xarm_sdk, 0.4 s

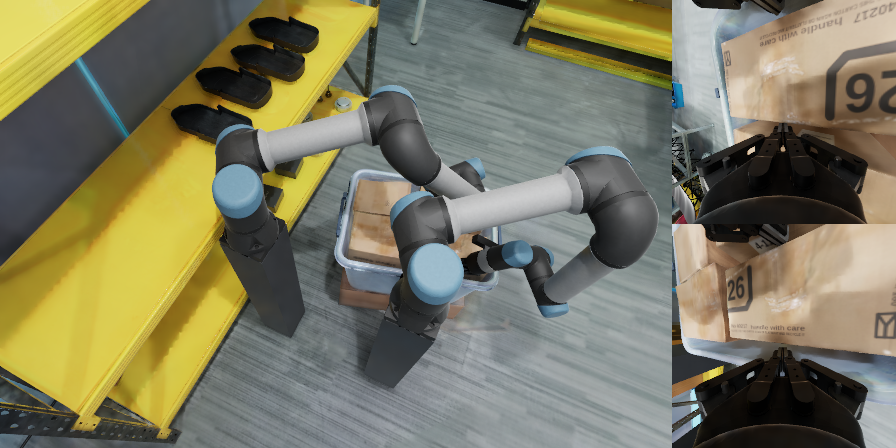R 290 -331 -220, 0 47 -88, 20 -86 -46, 1. L 457 -276 -223, 4 -45 -89, -20 87 -45, 1. Camera -393 -201 1076, 45 21 -87, 43 -90 0
right.set_servo_cartesian([290.2, -330.6, -219.5, -152.2, -5.4, 10.4])
right.set_gripper_position(10)
left.set_servo_cartesian([457.4, -275.6, -222.8, -153.2, -2.8, -168.7])
left.set_gripper_position(13)

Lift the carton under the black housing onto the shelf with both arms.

right.set_servo_cartesian([295.9, -327.2, -240.8, -151.8, -5.2, 10.2])
right.set_gripper_position(0)
left.set_servo_cartesian([455.2, -274.5, -242.1, -153.3, -2.9, -168.5])
left.set_gripper_position(1)
